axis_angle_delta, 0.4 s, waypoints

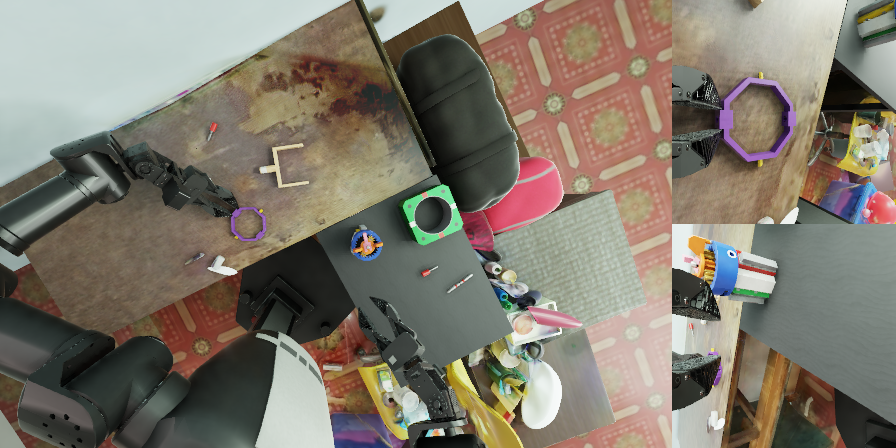R 258 -74 135, 3 71 -71, -100 4 0, 34. L 184 366 12, -3 -71 -70, -100 4 0, 20. Camera 416 173 819, -8 -7 -99, 66 -75 0

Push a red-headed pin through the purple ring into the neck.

right position: 0.0 0.0 0.0; gripper: 3.5
left position: 0.0 0.0 10.0; gripper: 0.0
